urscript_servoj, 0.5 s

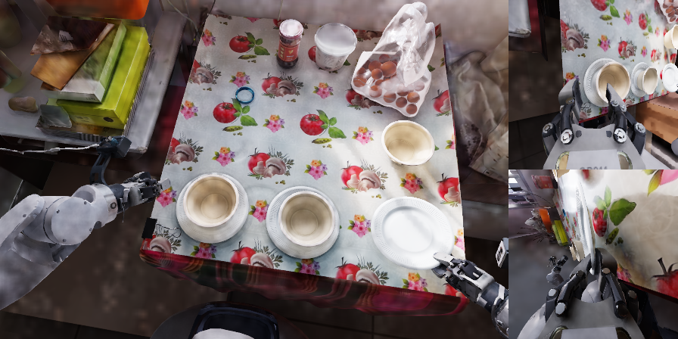R joints -111 -52 130 -98 12 19 78, 364 -398 61, 61 63 -48, -33 -34 -88, 1. L joints 99 -28 -87 -129 -1 33 -42, 408 247 125, 61 -36 -71, 1 -89 46, 45. Camera 181 -11 845, 38 7 -92, 17 -99 0
servoj([-1.9401, -0.9078, 2.2623, -1.7157, 0.2083, 0.3352, 1.3690]) # right
rq_move(252) # right
servoj([1.7344, -0.4901, -1.5138, -2.2434, -0.0206, 0.5763, -0.7394]) # left
rq_move(165) # left

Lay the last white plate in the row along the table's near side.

servoj([-1.9548, -0.8995, 2.2331, -1.6801, 0.2124, 0.2855, 1.3457]) # right
rq_move(255) # right
rq_move(163) # left
